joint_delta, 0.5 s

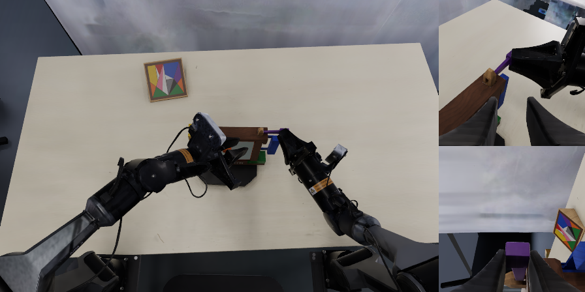R joints 20 79 -10 -11 -63 97, 299 -155 227, 88 47 -1, -1 1 -100, 18. L joints -39 77 -57 -52 23 49, 251 -36 291, 42 -78 -47, -84 -53 13, 22. Camera 7 6 907, 37 0 -93, -3 -100 -1

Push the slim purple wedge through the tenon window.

R513502497517505492482 L500500500500500500501
